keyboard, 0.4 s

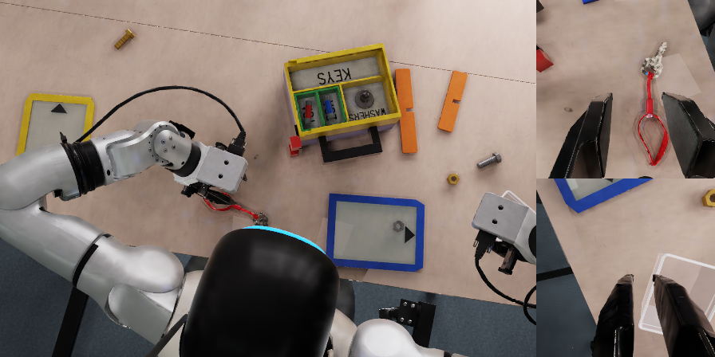R 329 821 62, -24 97 11, 45 1 89, 15. L -49 847 141, 61 75 -26, -38 -1 -92, 35. Camera 920, 0 98 18, 100 0 0

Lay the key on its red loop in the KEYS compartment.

L> a9 f4 s7 e2 x1
